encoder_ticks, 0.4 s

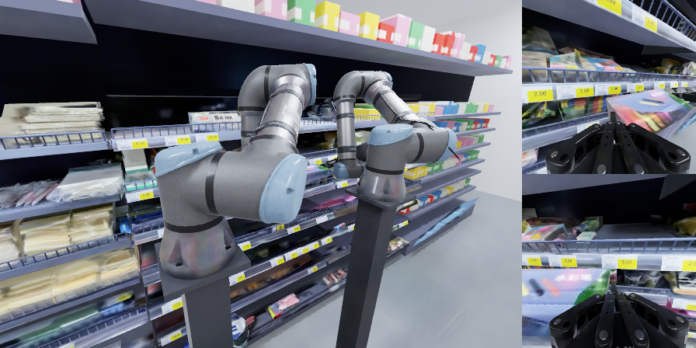R joints -113 -150 -139 74 118 -15, 448 -513 385, 85 15 -50, 14 -99 -6, 0. L joints -135 -154 -119 72 105 -18, 412 -179 391, 83 -45 -34, -40 -89 19, 0. Camera -396 392 732, 82 -47 -31, -50 -87 0
762,342,463,2895,3395,1880,0,516,296,694,2868,3247,1845,0

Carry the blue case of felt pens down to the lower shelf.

768,273,492,2936,3396,1883,0,518,243,724,2896,3238,1847,0
